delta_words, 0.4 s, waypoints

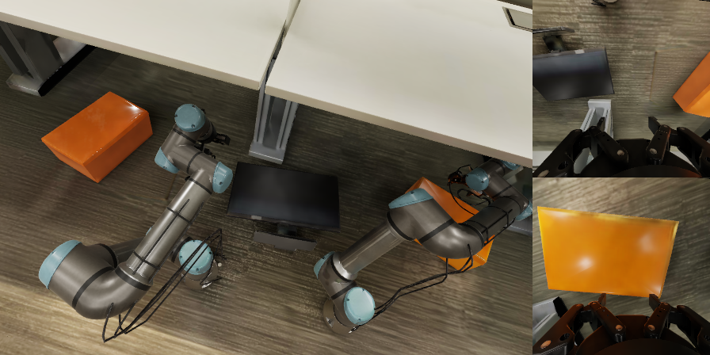R 1019 1025 687, 10 98 18, -84 -2 54, 88. L -99 853 719, 12 86 49, -97 1 22, 87. Camera 1289, 10 83 55, 99 -12 0

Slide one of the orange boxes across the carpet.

R right 76 down 44 away 27 tipnear 3 cw 3 tipleft 1
